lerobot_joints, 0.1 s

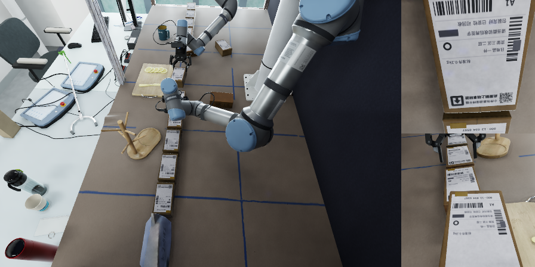R joints 43 -42 49 -7 129 7, 577 -34 89, 3 71 -70, 99 -11 -7, 85. L joints -51 -120 -71 -146 -137 -161, 571 252 81, 0 -48 -88, 100 -1 0, 87. Camera 408 1111 1003, 1 -57 -82, -100 -3 1
{"right_j1.pos": 42.5, "right_j2.pos": -42.5, "right_j3.pos": 49.4, "right_j4.pos": -7.1, "right_j5.pos": 129.3, "right_j6.pos": 7.2, "right_grip.pos": 97, "left_j1.pos": -51.1, "left_j2.pos": -119.7, "left_j3.pos": -71.1, "left_j4.pos": -145.7, "left_j5.pos": -137.1, "left_j6.pos": -161.1, "left_grip.pos": 100}

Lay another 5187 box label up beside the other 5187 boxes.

{"right_j1.pos": 41.6, "right_j2.pos": -40.9, "right_j3.pos": 44.6, "right_j4.pos": -4.4, "right_j5.pos": 129.9, "right_j6.pos": -0.4, "right_grip.pos": 51, "left_j1.pos": -51.1, "left_j2.pos": -119.7, "left_j3.pos": -71.1, "left_j4.pos": -145.7, "left_j5.pos": -137.1, "left_j6.pos": -161.1, "left_grip.pos": 100}
